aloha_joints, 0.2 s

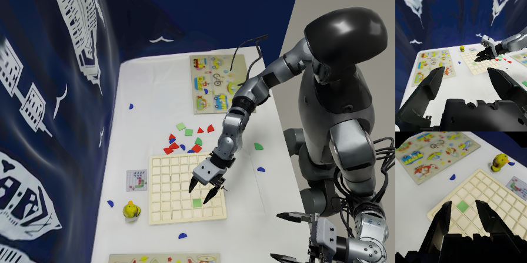R joints -73 -1 51 26 56 45 -17, 324 141 57, 50 55 -67, 75 -67 1, 45. L joints 11 18 79 -40 -24 49 -82, 154 290 183, 91 -32 -24, -33 -94 2, 82. Camera 334 471 854, -1 -56 -83, -100 3 0
[0.192, 0.320, 1.385, -0.694, -0.415, 0.852, -1.438, 1.00, -1.280, -0.020, 0.887, 0.447, 0.981, 0.789, -0.304, 0.55]

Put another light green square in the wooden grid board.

[0.192, 0.320, 1.385, -0.694, -0.415, 0.852, -1.438, 1.00, -1.149, -0.081, 0.786, 0.357, 0.992, 0.746, -0.442, 0.57]
